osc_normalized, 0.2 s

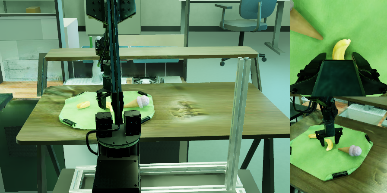R 333 45 21, 1 1 -100, -71 71 -1, 44. Camera -663 -38 445, 93 -3 -38, -3 -100 0

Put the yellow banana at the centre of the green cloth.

[0.003, 0.000, 0.085, 0.000, -0.004, 0.000, -1.00]
